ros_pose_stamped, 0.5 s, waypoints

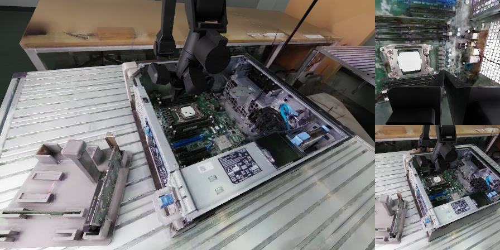R 317 111 99, 14 -23 -96, 51 -82 27, 0. Camera 678 157 398, -66 2 -75, -13 98 14
pose: {position: {x: 0.3171, y: 0.1114, z: 0.0986}, orientation: {x: 0.953, y: 0.270, z: 0.035, w: 0.129}}
gripper: {position: 0.0000}

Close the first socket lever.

pose: {position: {x: 0.3115, y: 0.0848, z: 0.1042}, orientation: {x: 0.951, y: 0.270, z: 0.041, w: 0.148}}
